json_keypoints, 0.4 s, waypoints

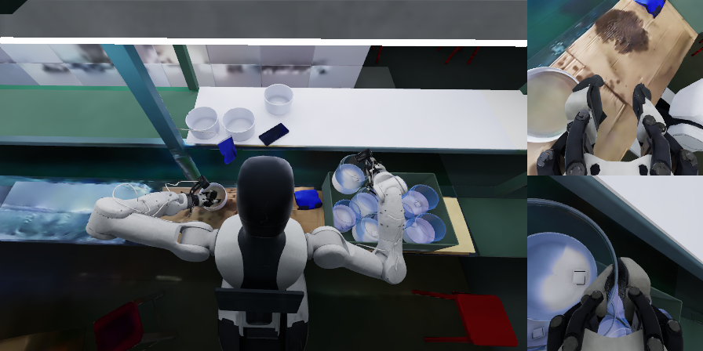R 419 -499 426, 85 -2 -52, 29 -81 50, 3. L 284 253 256, 37 -74 -56, -75 -59 29, 33. Camera -184 -25 1356, 49 3 -87, 3 -100 -1
{"right": {"points": [316.8, -496.7, 488.5, 416.0, -489.3, 420.4, 422.8, -508.4, 432.2]}, "left": {"points": [239.8, 341.8, 323.4, 264.0, 236.8, 264.3, 304.0, 268.3, 248.6]}}

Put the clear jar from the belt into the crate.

{"right": {"points": [317.1, -502.2, 489.0, 416.7, -497.5, 421.6, 422.4, -513.8, 431.8]}, "left": {"points": [239.6, 341.7, 323.2, 263.7, 236.6, 264.2, 304.0, 268.3, 248.4]}}
